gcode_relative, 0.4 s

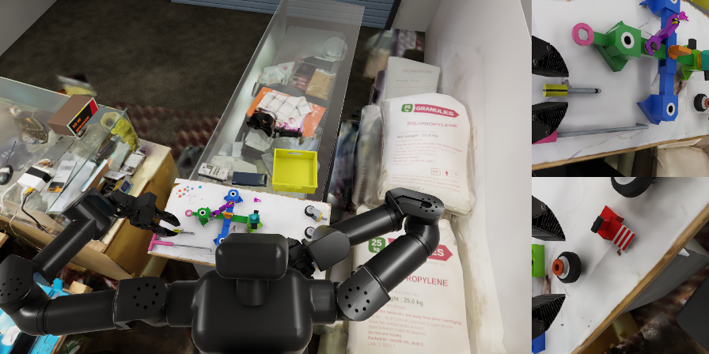R 223 -60 51, 42 28 -86, -56 83 0, 60. L 313 287 27, -8 -65 -75, -99 13 -1, 29. Camera -159 -7 1091, 55 -3 -84, -2 -100 3

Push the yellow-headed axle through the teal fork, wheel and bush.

T1 G91 G1 X0.0 Y0.0 Z0.0 A0.0 B0.0 C0.0 S60.4
T2 G91 G1 X-1.1 Y-4.7 Z-5.3 A0.0 B0.0 C0.0 S26.0
